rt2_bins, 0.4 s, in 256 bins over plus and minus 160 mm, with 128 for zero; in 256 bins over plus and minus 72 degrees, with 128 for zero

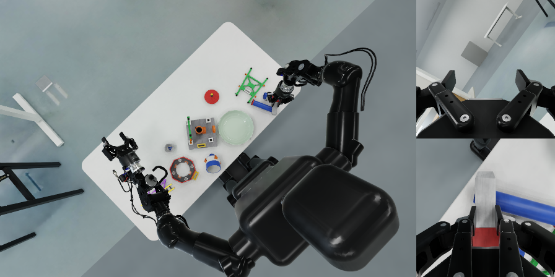R 248 -378 52, -20 22 -96, 76 65 0, 27. L 645 321 264, 99 -11 0, -6 -56 -83, 88. Camera 274 85 1173, 8 -6 -99, -69 -73 -1

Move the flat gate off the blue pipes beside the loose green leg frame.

0 137 115 148 139 122 91 255 128 128 128 128 128 128 0
